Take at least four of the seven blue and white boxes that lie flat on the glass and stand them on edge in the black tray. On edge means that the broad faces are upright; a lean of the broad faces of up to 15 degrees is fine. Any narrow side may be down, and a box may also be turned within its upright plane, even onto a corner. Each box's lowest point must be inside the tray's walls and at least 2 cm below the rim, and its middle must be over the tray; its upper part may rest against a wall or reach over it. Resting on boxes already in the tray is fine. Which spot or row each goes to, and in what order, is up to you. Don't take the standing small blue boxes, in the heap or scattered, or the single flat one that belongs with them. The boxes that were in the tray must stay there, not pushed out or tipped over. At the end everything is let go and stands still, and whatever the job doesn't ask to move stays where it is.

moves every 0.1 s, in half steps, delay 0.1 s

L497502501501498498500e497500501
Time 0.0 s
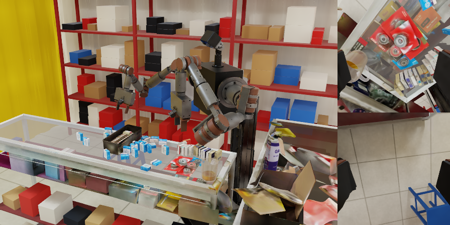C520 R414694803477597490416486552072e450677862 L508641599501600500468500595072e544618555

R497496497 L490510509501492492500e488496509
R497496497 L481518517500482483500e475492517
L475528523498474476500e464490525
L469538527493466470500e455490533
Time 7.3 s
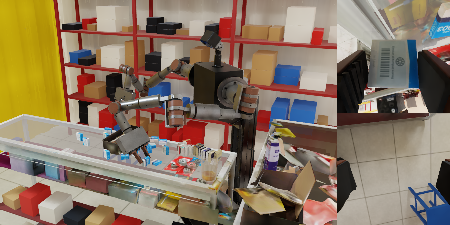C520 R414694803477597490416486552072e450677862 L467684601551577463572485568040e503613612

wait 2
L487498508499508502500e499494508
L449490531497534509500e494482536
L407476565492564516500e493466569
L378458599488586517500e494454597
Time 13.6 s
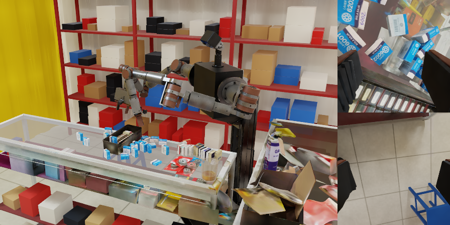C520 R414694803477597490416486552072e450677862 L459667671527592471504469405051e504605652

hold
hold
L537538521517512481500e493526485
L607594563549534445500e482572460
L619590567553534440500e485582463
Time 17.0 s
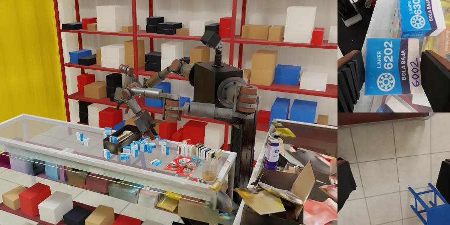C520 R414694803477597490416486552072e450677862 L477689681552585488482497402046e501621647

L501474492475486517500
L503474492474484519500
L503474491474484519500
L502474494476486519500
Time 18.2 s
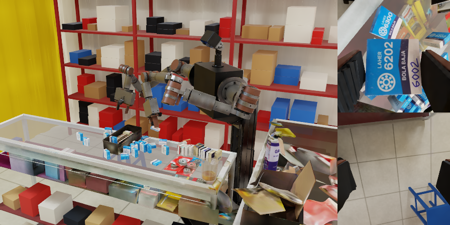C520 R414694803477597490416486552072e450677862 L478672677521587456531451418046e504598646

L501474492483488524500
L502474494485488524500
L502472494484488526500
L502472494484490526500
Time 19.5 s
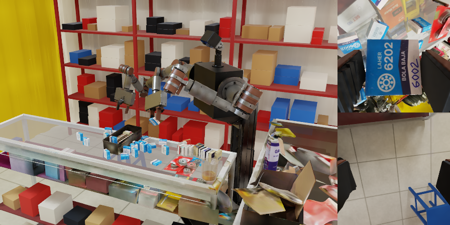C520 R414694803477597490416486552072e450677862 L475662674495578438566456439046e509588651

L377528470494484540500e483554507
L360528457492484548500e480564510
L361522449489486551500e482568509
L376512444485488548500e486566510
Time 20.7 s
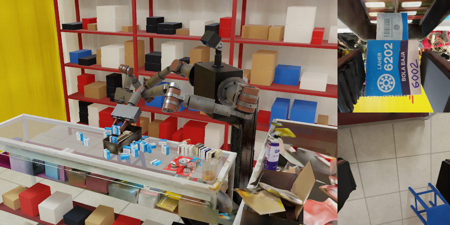C520 R414694803477597490416486552072e450677862 L427667657461553424589500454046e503612654

L499512502
L499524504
L499524504
L500524500
L500526500
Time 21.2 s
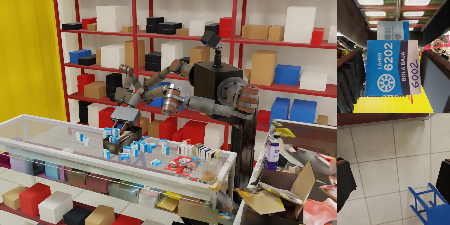C520 R414694803477597490416486552072e450677862 L426671656462553424589501455046e503614654

L500528500
L500518500
L500512500e499520502
L500514500e500522500
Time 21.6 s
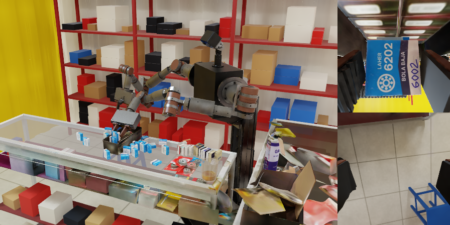C520 R414694803477597490416486552072e450677862 L426676656461553424589501455046e503617655

L502514501
L502508501
L500506500
L500506500
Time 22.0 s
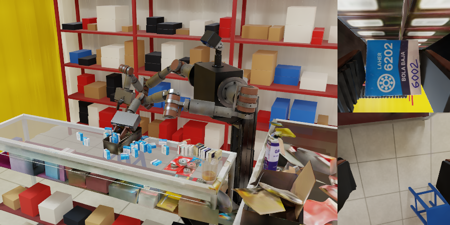C520 R414694803477597490416486552072e450677862 L426678657461553425589501454046e503620655

L500504500498500499514
L500500500498498499508
hold
hold
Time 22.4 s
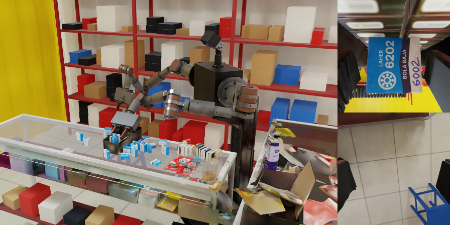C520 R414694803477597490416486552072e450677862 L426678656462552424589501455055e503620656

hold
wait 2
L500488500
L500476500
L500472500
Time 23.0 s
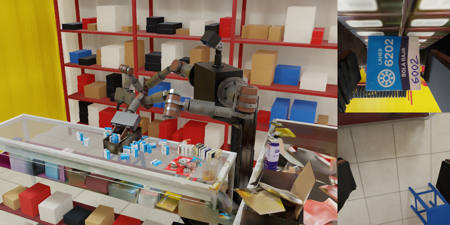C520 R414694803477597490416486552072e450677862 L426677657462552424589500455054e503620656

L498472499
L498472499
L500478500e498494489
L506480502503500492500e500494494
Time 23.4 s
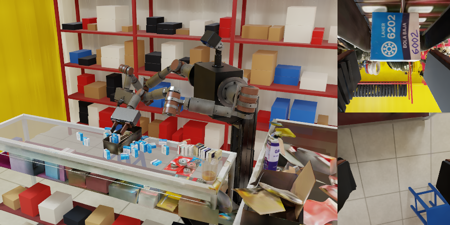C520 R414694803477597490416486552072e450677862 L426671657461552424589500455054e503616656

L511480504505500485500
L513476505503500484500
L513476505503500484500
L508484503503498491500
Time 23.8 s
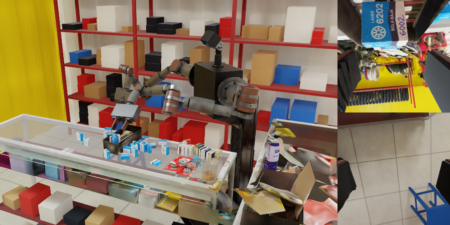C520 R414694803477597490416486552072e450677862 L428667657468558425589492455054e503614655

L509486503503498491500
L517484506503500486500
L519482507502502488500
L520482505504500489500
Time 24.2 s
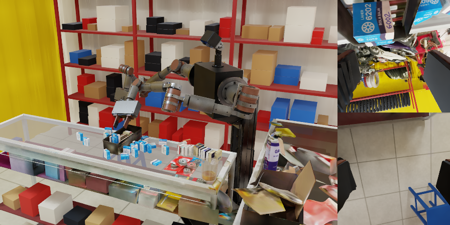C520 R414694803477597490416486552072e450677862 L431663658474562426588485456054e504612656

L520480505505500487500
L513486505503500491500
L515488505503500492500
L521486507503502492500
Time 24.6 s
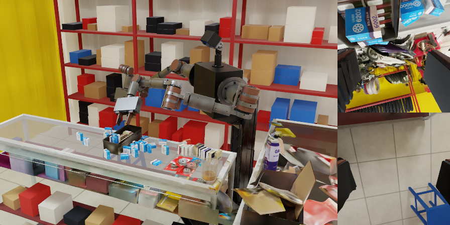C520 R414694803477597490416486552072e450677862 L435660658479566428587479455054e504609656

L521486505503502492500
L521486505503500491500
L521486505503500491500
L521486505503500492500
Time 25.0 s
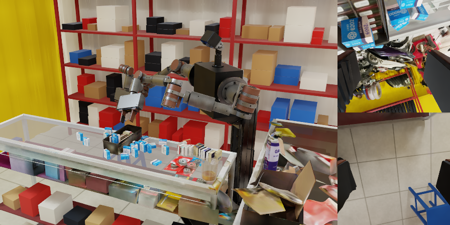C520 R414694803477597490416486552072e450677862 L440657661483569430585474454054e504606655

L521486505503500492500
L511492504494534462500
L501498503487568434500
L500498500492538461500
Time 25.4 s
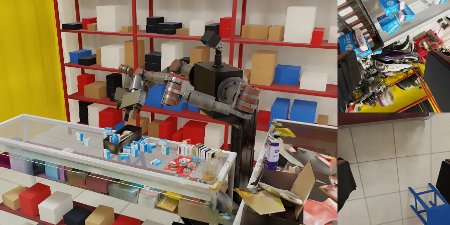C520 R414694803477597490416486552072e450677862 L444654662486570430566454440054e505604655

L500498500498506495500
hold
hold
hold
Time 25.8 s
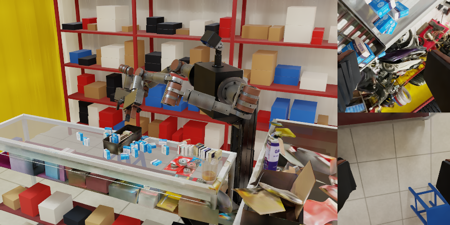C520 R414694803477597490416486552072e450677862 L444654661486570430554447435054e505603654

hold
L513516500506500489500e498506495
L545558503520502462500e490524480
L585598511536506432500e485546465
L617610522552510412500e482564454
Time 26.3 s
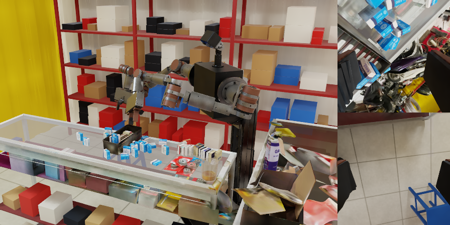C520 R414694803477597490416486552072e450677862 L451663662500579438542444429054e504607651

L634598534566516402500e484576448
L632570540575520407500e489580445
L616540538575518420500e493574447
L583516529563514441500e499560461
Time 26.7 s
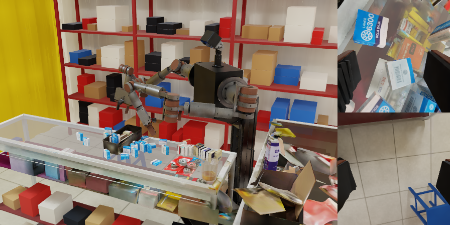C520 R414694803477597490416486552072e450677862 L479680670553581477497474404054e501621641

L549504517539506467500e500538475
L517502506513502488500e501514492
hold
hold
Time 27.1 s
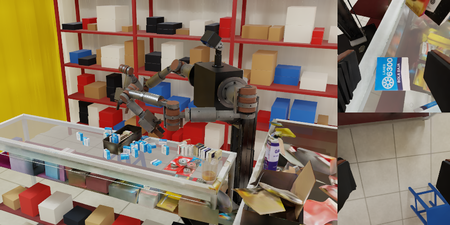C520 R414694803477597490416486552072e450677862 L488681672570571493490500400054e500629635

hold
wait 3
L500512500
L501524498
L501522498
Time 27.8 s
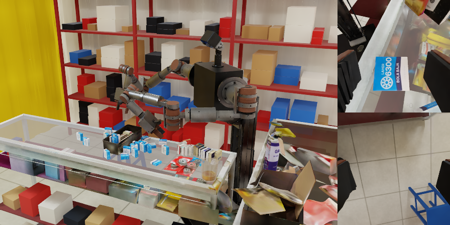C520 R414694803477597490416486552072e450677862 L488683672570571492490499401054e501629636

L500522500
L500524500e501498498
L500514500e499490497
L499510497
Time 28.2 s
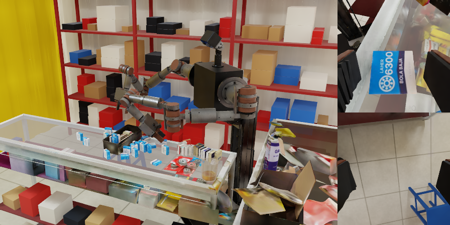C520 R414694803477597490416486552072e450677862 L489688672571570492489499401054e501631636

L500512500
L500510500
L500508500
L500506500
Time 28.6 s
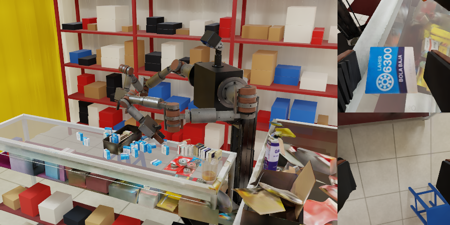C520 R414694803477597490416486552072e450677862 L488690672570571492489499401054e501631637

L500506500e499490496
L500502500502500501495e499490496
L499498497499500502495
L501500498500500500491
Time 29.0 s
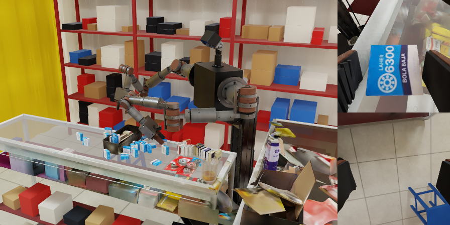C520 R414694803477597490416486552072e450677862 L489691672570571492489500401051e501630637

L500500500500500500491
L500500500500500500491
L500500500500500500491
L500500500500500500491
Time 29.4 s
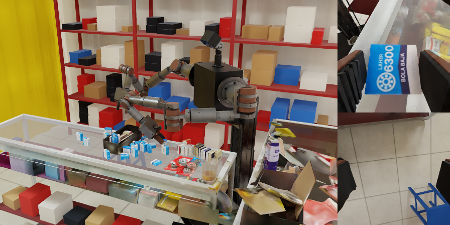C520 R414694803477597490416486552072e450677862 L489691672570571492489500401043e501630637

L500500500500500500495
L500500500500500500495
L500490500500500500495
L500478500500500500506
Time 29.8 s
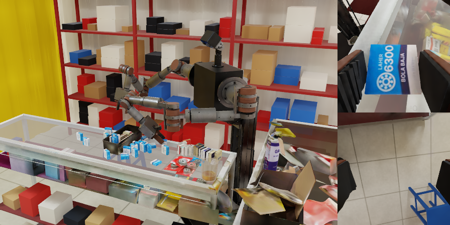C520 R414694803477597490416486552072e450677862 L489690672570571492489500401043e501630637

L500474500488494509500
L498476499477488517500
L497474497476490519500
L497474497476490521500
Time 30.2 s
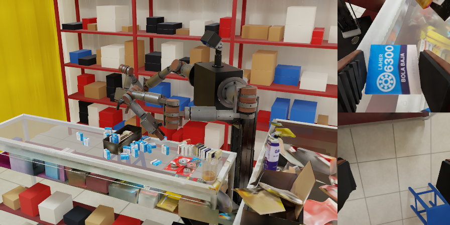C520 R414694803477597490416486552072e450677862 L489685673565575488495488401043e500624634

L499484497457458519500e502456494
L501494498442426516500e501464503
L499498497465454509500
L498500499495494502500
